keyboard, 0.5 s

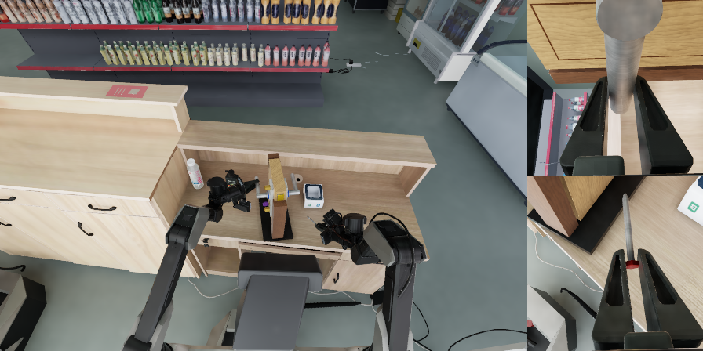R 215 851 469, -54 51 67, 78 0 63, 9. L -32 779 627, 89 0 45, 0 100 1, 17. Camera 1013, 0 76 65, 100 0 0

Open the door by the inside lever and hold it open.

R> x9 L> f7 s1 k9 l1 x17
